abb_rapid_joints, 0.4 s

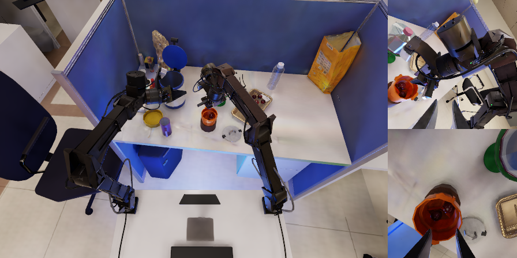R joints 30 133 142 -87 1 0, 418 -59 161, 15 9 -98, 51 -86 0, 29. L joints -13 83 74 -12 52 -32, 359 67 316, 32 -92 -21, -52 -36 77, 20. Camera -172 12 916, 52 1 -85, 1 -100 -1
T_ROB_R: MoveAbsJ [29.5,132.8,141.8,-86.6,1.0,-0.3], vmax, fine, tool0;
T_ROB_R: g_MoveTo 28.8;
T_ROB_L: MoveAbsJ [-13.4,83.1,73.6,-11.5,51.8,-31.9], vmax, fine, tool0;
T_ROB_L: g_MoveTo 19.7;

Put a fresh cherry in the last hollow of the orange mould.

T_ROB_R: MoveAbsJ [19.2,127.1,127.7,-75.5,5.4,13.3], vmax, fine, tool0;
T_ROB_R: g_MoveTo 33.9;
T_ROB_L: g_MoveTo 20.5;
